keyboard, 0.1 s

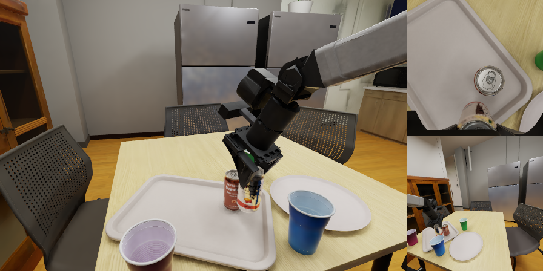R 113 248 406, -32 87 38, 77 1 64, 53. Camera 385, 0 32 95, 100 0 0

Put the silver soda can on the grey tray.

> a7 f7 s4 q1 x41
